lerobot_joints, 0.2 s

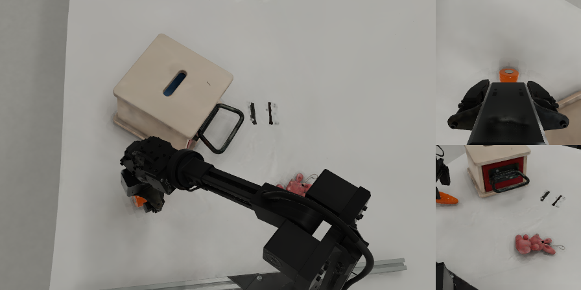R joints 46 16 23 1 48 -70, 222 223 53, 0 2 -100, 91 41 1, 55. Camera -2 249 766, 38 -20 -90, -8 -98 18
{"j1.pos": 45.6, "j2.pos": 16.4, "j3.pos": 23.1, "j4.pos": 0.6, "j5.pos": 48.5, "j6.pos": -69.7, "grip.pos": 98}

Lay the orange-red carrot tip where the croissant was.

{"j1.pos": 45.2, "j2.pos": 17.5, "j3.pos": 23.6, "j4.pos": 0.2, "j5.pos": 47.2, "j6.pos": -69.0, "grip.pos": 100}
